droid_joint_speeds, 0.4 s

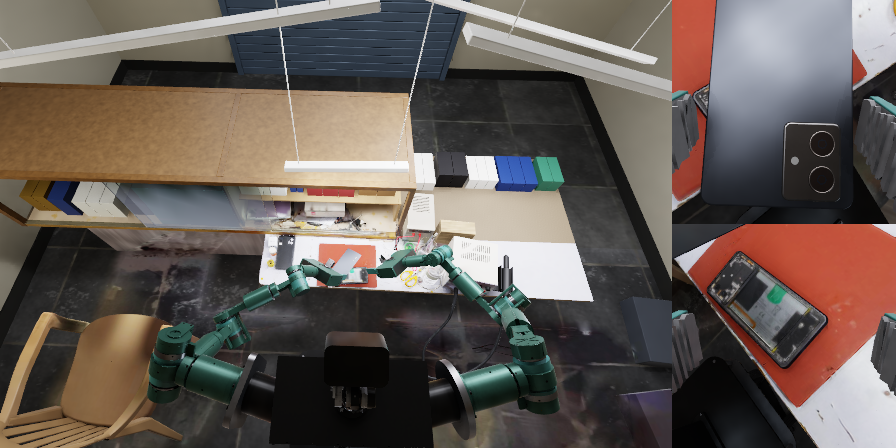R joints -64 66 58 -78 58 57 -10, 479 -123 130, 21 60 -78, 69 -65 -31, 80. L joints 53 89 -40 -74 -26 62 -33, 444 44 126, 29 -50 -82, -55 -79 28, 75. Camera -82 38 1528, 47 1 -88, 3 -100 1

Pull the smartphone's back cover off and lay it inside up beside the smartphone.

[-0.27, 0.02, 0.23, 0.01, 0.45, -0.31, -0.10, 0.00, 0.28, -0.03, -0.32, -0.11, -0.18, -0.44, 0.03, 0.19]
